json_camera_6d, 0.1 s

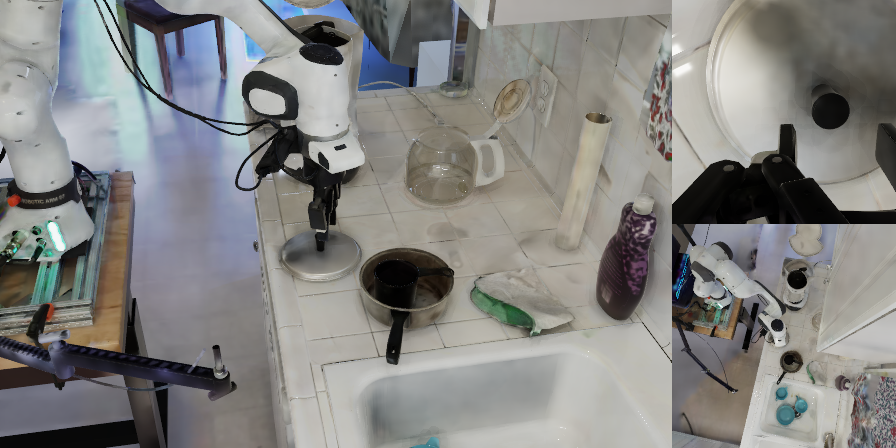R -17 6 1352, 1 80 59, 25 -58 78, 44. Camera 870, 0 -81 -59
{"arm": {"position": [-0.017, 0.006, 1.352], "rotation": [-0.968, -0.139, 0.211, 0.252, -0.577, 0.777], "gripper": 0.044}}

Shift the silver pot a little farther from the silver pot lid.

{"arm": {"position": [0.013, -0.017, 1.312], "rotation": [-0.965, -0.153, 0.211, 0.260, -0.527, 0.809], "gripper": 0.044}}
